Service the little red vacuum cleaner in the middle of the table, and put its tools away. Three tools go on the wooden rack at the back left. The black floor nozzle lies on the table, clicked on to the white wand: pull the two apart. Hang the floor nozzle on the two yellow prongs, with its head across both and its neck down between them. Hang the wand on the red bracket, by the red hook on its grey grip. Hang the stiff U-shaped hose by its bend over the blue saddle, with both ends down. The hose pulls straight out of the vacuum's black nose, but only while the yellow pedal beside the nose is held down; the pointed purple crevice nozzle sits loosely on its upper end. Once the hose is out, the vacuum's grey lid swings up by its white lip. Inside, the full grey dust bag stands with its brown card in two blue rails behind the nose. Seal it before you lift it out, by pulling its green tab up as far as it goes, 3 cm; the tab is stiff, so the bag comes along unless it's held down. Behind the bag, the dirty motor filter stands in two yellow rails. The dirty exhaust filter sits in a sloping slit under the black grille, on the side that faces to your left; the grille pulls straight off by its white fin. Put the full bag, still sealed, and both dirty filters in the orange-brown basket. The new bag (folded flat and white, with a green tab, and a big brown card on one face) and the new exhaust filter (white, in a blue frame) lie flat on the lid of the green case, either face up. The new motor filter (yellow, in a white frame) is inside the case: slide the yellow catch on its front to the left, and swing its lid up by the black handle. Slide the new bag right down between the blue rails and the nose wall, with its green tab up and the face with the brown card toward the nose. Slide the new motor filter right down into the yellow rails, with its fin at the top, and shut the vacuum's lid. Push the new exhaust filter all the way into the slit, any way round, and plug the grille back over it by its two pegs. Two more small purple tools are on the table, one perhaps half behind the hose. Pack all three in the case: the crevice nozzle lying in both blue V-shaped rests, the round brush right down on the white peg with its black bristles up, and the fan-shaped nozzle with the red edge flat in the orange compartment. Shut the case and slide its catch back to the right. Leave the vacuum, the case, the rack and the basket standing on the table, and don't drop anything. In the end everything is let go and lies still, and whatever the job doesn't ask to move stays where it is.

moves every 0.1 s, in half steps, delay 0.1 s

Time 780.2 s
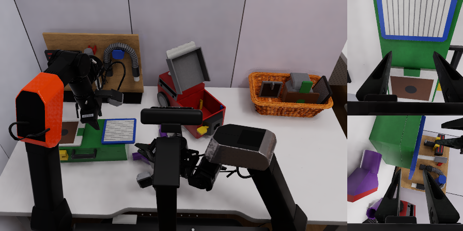C546 R465697408418516555480402498029 L435687423514598510503510401056

R466504528
R472508527
R474506526
R486506516499502498486
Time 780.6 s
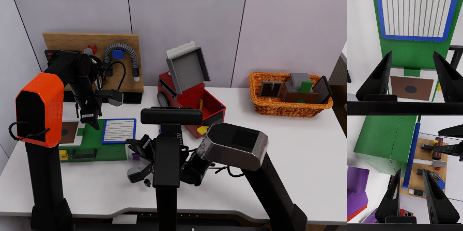C546 R458697411418516554480402498026 L435687423514598510503510401056

R494508506499502498486
R500506500499500498476
R499502503498500501483
R502504503499500498490
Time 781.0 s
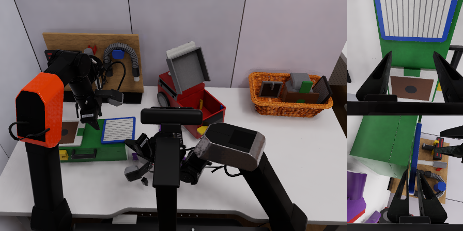C546 R458695412418514555482402497008 L435687423514598510503510401056

R504516502498500497493
R504518502497502495493
R503518501497502495493
R503492501499500498493
R504468502
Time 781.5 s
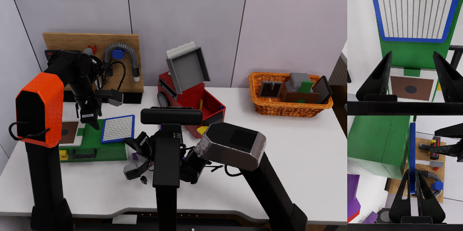C546 R457695412418514555481402498008 L435687423514598510503510401056

R514458492
R523450484
R531454478
R536456475500500504493
